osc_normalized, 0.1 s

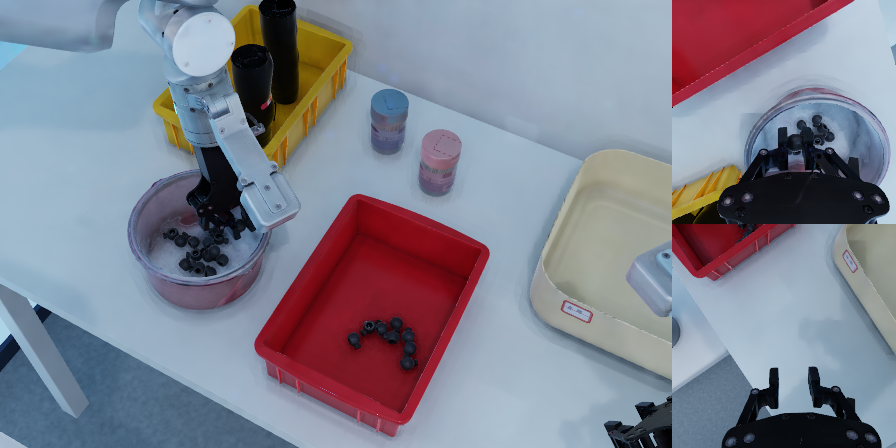R 393 -347 194, 24 40 -89, 86 -51 0, 27. L 437 95 121, -6 -16 -99, -90 43 -2, 12. Camera 33 -265 853, 50 30 -81, 51 -86 0

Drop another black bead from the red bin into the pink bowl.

[0.000, 0.000, 0.000, 0.000, 0.000, 0.000, 0.22, 0.006, 0.034, -0.126, -0.001, 0.000, 0.111, 1.00]
